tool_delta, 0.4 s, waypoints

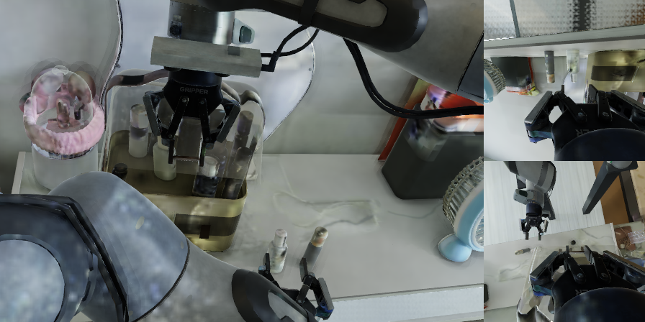R 10 485 535, 4 93 -38, -100 2 -6, 41. L 203 660 498, 0 4 100, -100 0 0, 61. Camera 751, 13 66 74, 98 -19 0

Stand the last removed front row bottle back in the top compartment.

R498498498499500498459 L518498548501476494499
